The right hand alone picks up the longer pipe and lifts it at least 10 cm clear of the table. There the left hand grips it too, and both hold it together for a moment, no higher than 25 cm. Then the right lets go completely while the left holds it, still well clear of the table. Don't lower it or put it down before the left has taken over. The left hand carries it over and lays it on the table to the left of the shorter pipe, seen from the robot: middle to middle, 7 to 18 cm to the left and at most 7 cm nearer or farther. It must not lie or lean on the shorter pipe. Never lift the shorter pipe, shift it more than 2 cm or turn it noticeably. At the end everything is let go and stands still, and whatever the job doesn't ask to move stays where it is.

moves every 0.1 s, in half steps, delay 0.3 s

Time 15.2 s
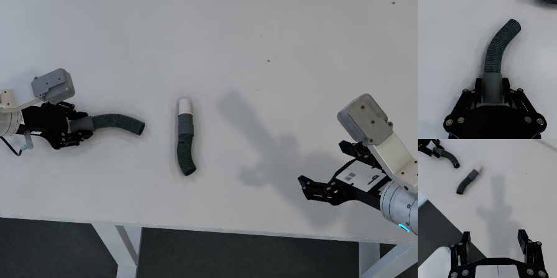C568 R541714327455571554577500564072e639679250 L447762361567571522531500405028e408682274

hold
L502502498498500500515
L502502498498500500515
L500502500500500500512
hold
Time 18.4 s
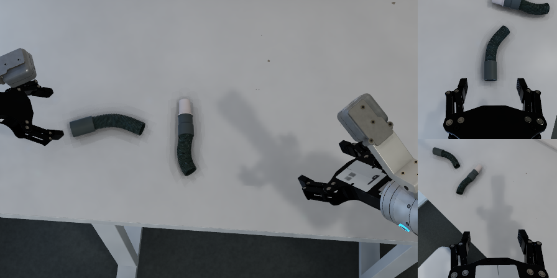C568 R541714327455571554577500564072e639677250 L438742358567571521530500405072e401673267

done
